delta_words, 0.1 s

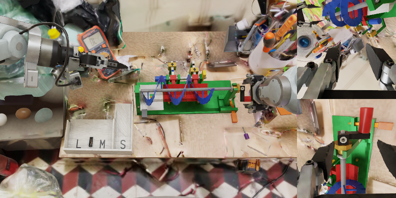R 288 698 358, -2 90 43, 4 43 -90, 58. L -81 613 402, 87 49 12, -47 72 50, 35. Camera 844, -1 90 44, 100 1 0

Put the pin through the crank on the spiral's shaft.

R right 4 up 5 near 15 tipaway 3 ccw 6 tipright 5 close 26 L right 0 open 1
